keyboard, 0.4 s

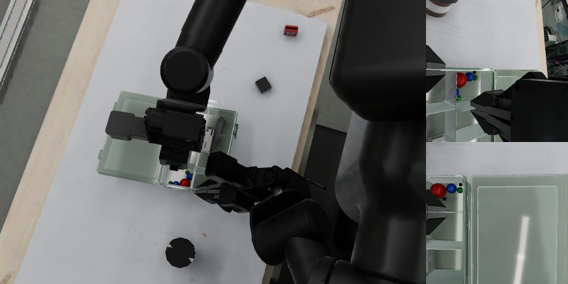R -68 1020 197, -2 99 -13, 19 13 97, 1. L -18 1037 135, -70 71 3, 20 15 97, 1. Camera 1103, 0 97 23, 100 0 0

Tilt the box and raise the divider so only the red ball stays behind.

R> d1 r15 w10 k6 j1 x1 L> d1 r21 w8 k6 j1 x1
